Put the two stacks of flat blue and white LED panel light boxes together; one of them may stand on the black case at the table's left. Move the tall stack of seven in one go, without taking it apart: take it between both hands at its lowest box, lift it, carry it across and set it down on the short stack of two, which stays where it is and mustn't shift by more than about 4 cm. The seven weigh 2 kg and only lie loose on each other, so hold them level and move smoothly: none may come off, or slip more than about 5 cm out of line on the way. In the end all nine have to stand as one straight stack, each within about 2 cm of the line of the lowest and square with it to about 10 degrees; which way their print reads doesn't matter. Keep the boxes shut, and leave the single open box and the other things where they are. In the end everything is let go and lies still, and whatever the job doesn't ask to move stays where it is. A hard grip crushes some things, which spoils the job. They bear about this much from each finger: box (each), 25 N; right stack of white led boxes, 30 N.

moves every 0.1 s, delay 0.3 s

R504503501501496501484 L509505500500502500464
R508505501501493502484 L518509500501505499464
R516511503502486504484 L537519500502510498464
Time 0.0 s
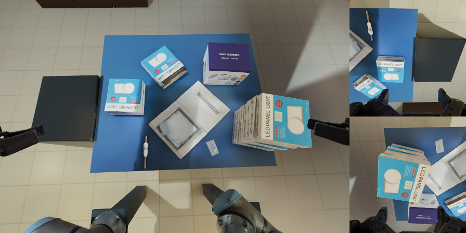C575 R596589272500587549400501499087 L412588266497587548400499497088

R524515505503480505490 L553527500503514497490
R535521509504472507500 L573537500504520496476
R543525512505467509500 L587545500505524496490
R550528516506463510500 L596550499505526496500
R554530519507461510500 L602554499505528495500
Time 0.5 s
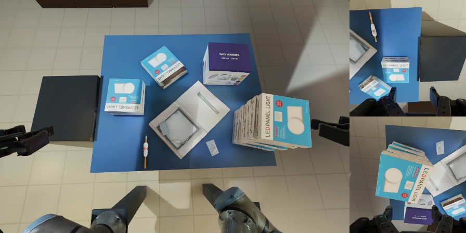C575 R600592272491587549401498485071 L422593266503587550400500506052

R557532522507460511500 L604556498505528495500
R558534524507459511500 L605558498506528495500
R559537526507459511500 L605559497506528495500
R558540527507459511500 L605560497506528495500
R556544528507459511500 L604561497505529495500
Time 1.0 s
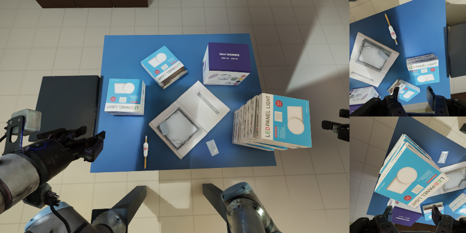C575 R615601278463582544415490448071 L451609267522583551406504534052

R554547529507459511500 L604561496505529495500
R549551529507458511500 L603562496505529495500
R546555529507458511500 L603562496505528495500
R540559529507458511500 L602563496506528496500
R536563528507458511500 L602563496506528496500
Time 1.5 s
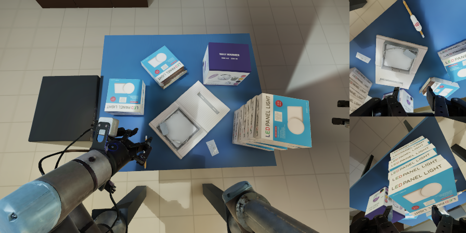C575 R630612285440574530443487419071 L480625267539579548418505557052

R529568527507458511500 L601564496506528496500
R523572525506458511500 L601565496506528495500
R514578523506458511500 L601565496505528495500
R506583521506458511500 L602564497505528495500
R496588517506459511500 L601565497505528495500
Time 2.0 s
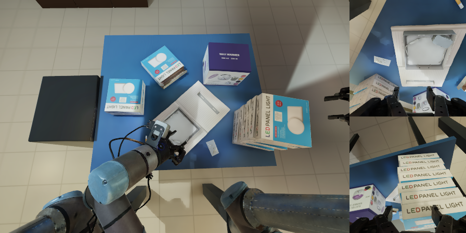C575 R642630294425565505484489402071 L511643267555574538439505579052

R487593514506459511500 L601565497506528495500
R480591510505466509500 L596563497505524496500
R474588508504474507500 L591560498504521496500
R473576505502483504500 L579553498503514497500
R473566503501490503500 L569546498502509498500
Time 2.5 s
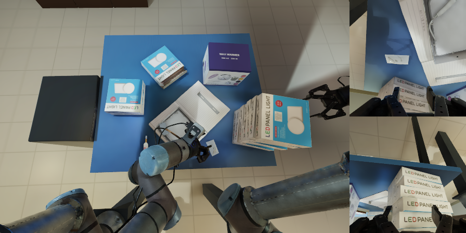C575 R643654300422557475528495404071 L541662267568570524464502593052

R477551501500495502500 L553536499501505499500
R481539500 L541527499
R487526500 L527518499
R492516500 L516511500
R495509500 L509506500
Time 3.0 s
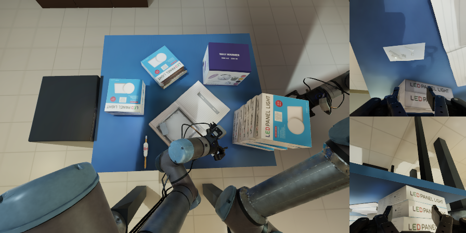C575 R635677301425554462545500411071 L566678266573567516479500598052

R497505500 L504503500
R499503500 L502502500
R500501500
hold
hold
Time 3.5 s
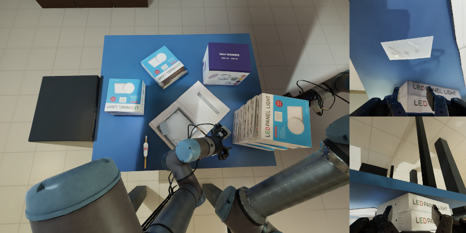C575 R633681301425554462546500411071 L569680266573567515479500598052

hold
R501498500
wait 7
R495504497 L505503501
R490508495 L509507502
R483514491501501500500 L517513505
R476518488 L523518507
R473519487 L525519509
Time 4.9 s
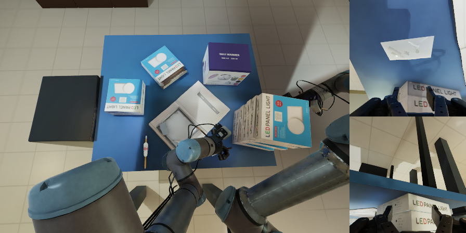C575 R633682301425554462546500411071 L570681267573567516479500598052

R472518486500502500500 L526519510
R475515487 L523516509
R478512488 L519513509
R483509491 L515509507
R487506493 L511506506
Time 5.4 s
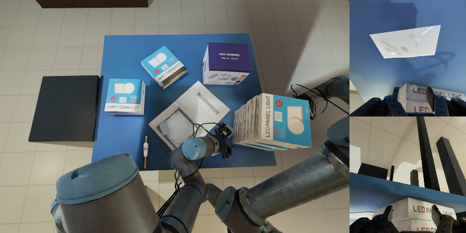C575 R627687297425554463544500410071 L577686269573567516479500598052

R491504496 L507504504
R494502497 L504503502
R496501499 L502502501
R497501499 L501502501
R498500500
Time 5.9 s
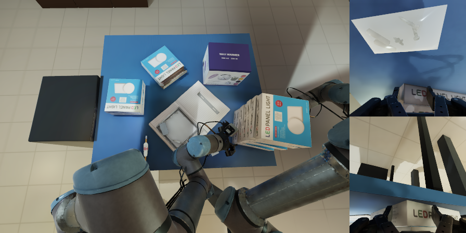C575 R623689295424554463544500410071 L580688271573567516479500598052

hold
hold
hold
hold
L500500500
L501500500
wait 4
R499500499 L501499500
R498499499 L501498500
R498499499 L502496500
R497498499 L502494501501500499500
R498497499 L502493501
R498497499 L502492501
R498497499 L502492501
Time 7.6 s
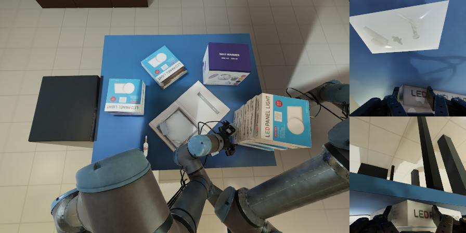C575 R622689295425555463544500410072 L581689271572567515479500598052

R498497499 L502492501
R498498499 L503492500
R498498499 L503493500
R498499499 L502493500
R498499499 L502493500
R498499499 L502493500
R498499499 L502493500
R497496499 L501491500
R495493499 L501488500
R492487499 L497482501
R488481499 L494477501
R481475499499499501500 L486470500500499499500
R475469499 L480464500
R464465499 L470460499
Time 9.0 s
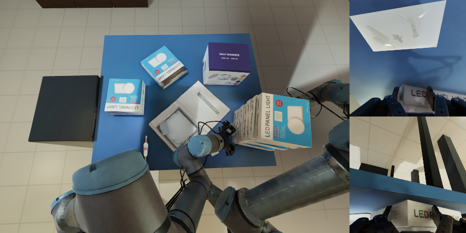C575 R621687295425555464544500410072 L580687271572567516479500598053

R456462498499498501500 L462457498500498499500
R445462498 L452457498
R438463498 L445458497
R432467498499498501500 L439462497501498499500
R428470498 L435465497
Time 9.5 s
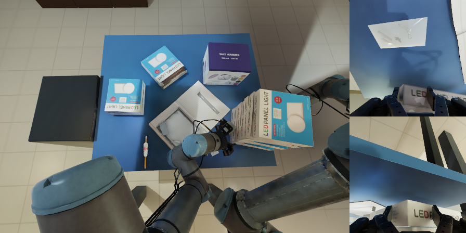C575 R614678295425555463545500411072 L573678271572568516478500597053

R425474498499498501500 L432469497501498498500
R423477498499498501500 L430472497501498498500
R422480499499497501500 L429476497501498498500
R421483500 L429478498501498498500
R421485500 L429480498501498498500
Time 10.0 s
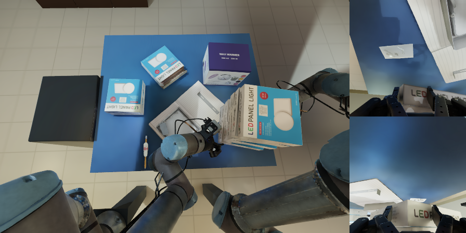C575 R594669295426555461546500411072 L554669270571568517476500597053

R421487501500498500500 L428481499501498499500
R421489502 L428483500
R420490502500498500500 L428485500501498499500
R423491503 L430487501
R425493504500498501500 L432489502501498499500
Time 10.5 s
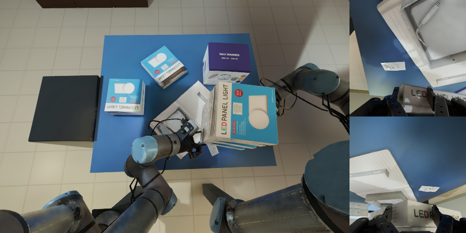C575 R572664295427554459549500413072 L532664269571568519473501596053

R432494504 L439490502
R438495505499498501500 L445491503
R448497504 L455492503
R456497504 L462493503501499498500
R467498503 L473494502
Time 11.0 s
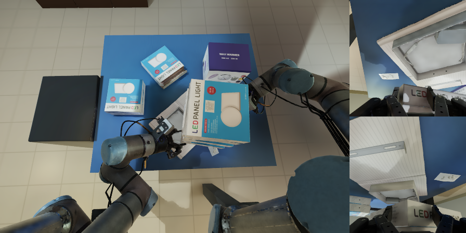C575 R550662296428555458550500414072 L510662269570568521471500596053

R475500502 L481494502
R483500502 L489495501
R489500501 L494495501
R493500501 L498495500
R495500500 L500495500
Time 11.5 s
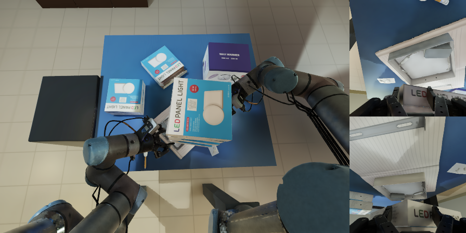C575 R538661297428555457551500414072 L499661270570568522470501595053

R496500500 L501495500
R497500500 L502495500
R497500500 L502495500
R497500500 L502495500
R495500501 L499495500
R493500502500499500500 L496495500
R485500503 L489495501
R479499504 L483495502
R470499506 L474495503501500500500
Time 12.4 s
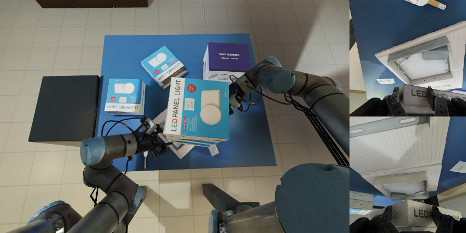C575 R536661297428554457551500414072 L497661270571567522470501595053

R462499507500499501500 L466495505
R451499510 L456495507501499500500
R443500512499498501500 L449496509
R436500515 L441496512501498499500
R430500518500498500500 L436497514
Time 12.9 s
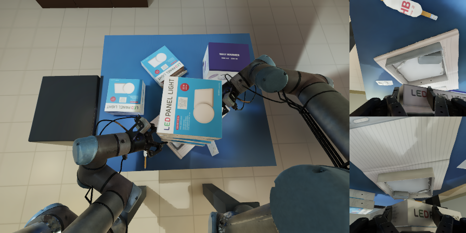C575 R528661299429555456552500415072 L490661271570568522469500595053

R427501521500498500500 L433497517
R426501524 L432498520501498499500
R425502526500498500500 L431498523
R426502529 L432499525
R426502532500498501500 L433500528501498499500
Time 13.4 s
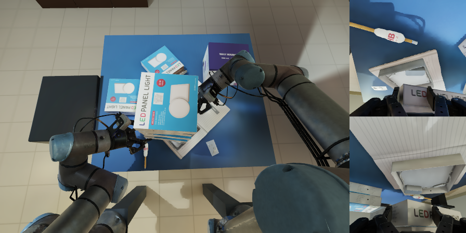C575 R511661303430554454554499416072 L473661275570568524468500595053

R427502535500497501500 L434500531
R429502538 L436500534501498499500
R431503541 L437500537
R433503544500498501500 L439500541501498499500
R435503547 L441500544
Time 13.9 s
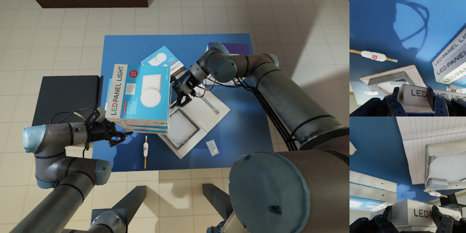C575 R487662312431554453556499417072 L450662283569568525465500594053

R439503548500498500500 L446500546501498499500
R443503549 L450501547
R451504546500498500500 L457502544501498499500
R457505543 L463502542
R465507537 L471505536
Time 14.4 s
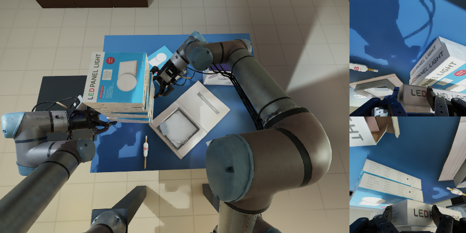C575 R468663326432554451558499419072 L432663296569567527463500593053

R471509532 L477507532
R479512524 L483509524
R484513518500499501500 L489511518
R489514511 L494511512
R493514507 L497512507
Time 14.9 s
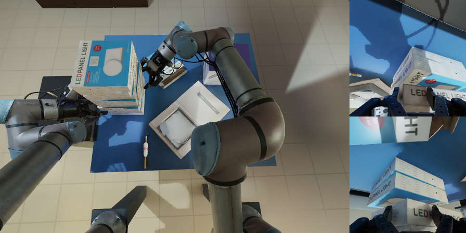C575 R458665336433555450559499419072 L422664306568567528462500592053

R495513504 L499510505
R497512503 L500509503501500500500
R498510502 L500507502
R499509501 L500506501500499500500
R499507500 L500504500
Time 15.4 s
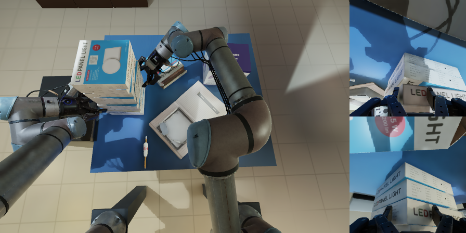C575 R456669340433554450560499420072 L420669309569567528462500592053

R500506500 L501502499
R500506500
R500505500
R500504500
R500504500
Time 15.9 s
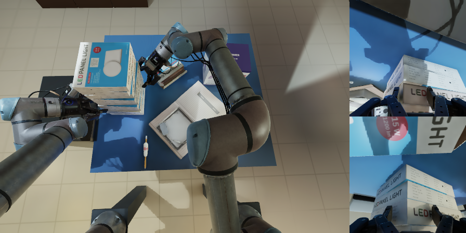C575 R455670340433554450560500420072 L420670309568567529461500592053

R500504500
R500504500
R502504502500500499515 L498499499500501500536
R504503503500500499515 L496499497500501500536
R511501507500500499515 L489496494500501500536
R518498511500500500515 L482494490500500500536
R529492517 L471488486500500500524
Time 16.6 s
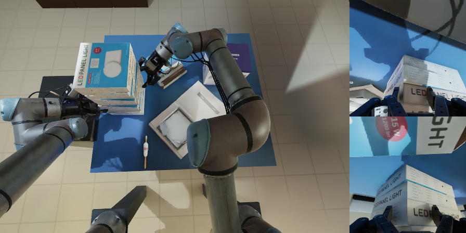C575 R455671340433554450560500420072 L420671309568567529461500592053

R539487521 L462483482500500500511
R546480522 L455476481
R551475522 L450470481
R548474518 L454470484
R543475514 L459471487
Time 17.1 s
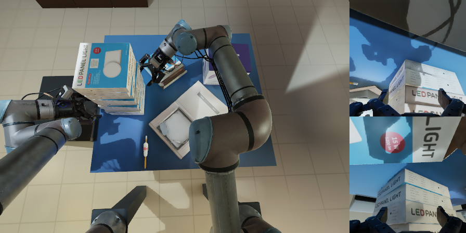C575 R461669343433554450560500420087 L414669306568567528461501592088

R531482510 L471478491
R520489506 L482485494
R512493504 L490491497
R506496503 L495494498
R504498503 L497496499
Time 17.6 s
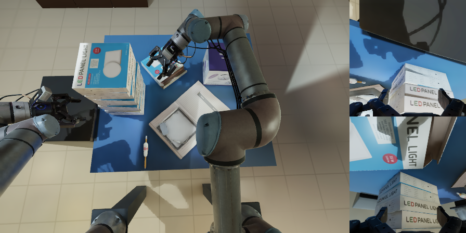C575 R474662348433554449560499420087 L401661301568567528461501592088

R503498502 L498497500
R502499502 L499498500
hold
hold
hold
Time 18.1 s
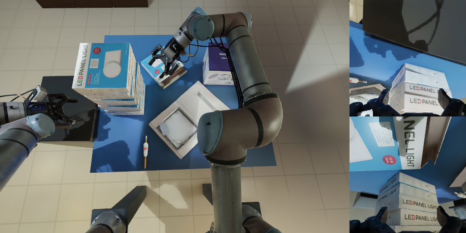C575 R476660349433554449560499420087 L399659300568567528462501592088

hold
hold
hold
hold
hold
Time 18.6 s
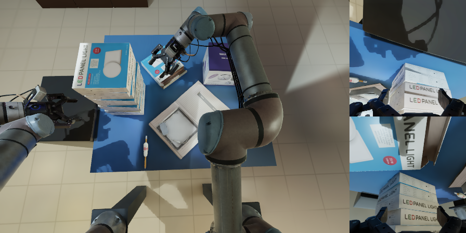C575 R476660349433554450560500420087 L399659300568567528462501592088

hold
hold
hold
hold
hold
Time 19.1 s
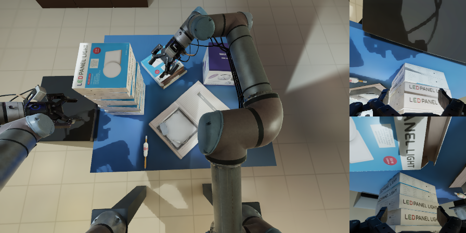C575 R476660349433554450560500420087 L399659301568567528461500592088

hold
hold
hold
hold
hold
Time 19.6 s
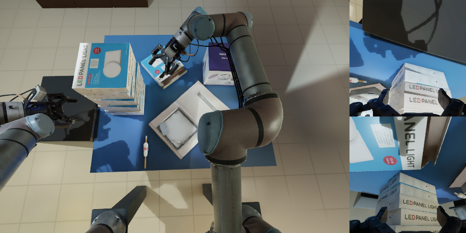C575 R476660349433554450560500420087 L399659301568567528461500592088

done
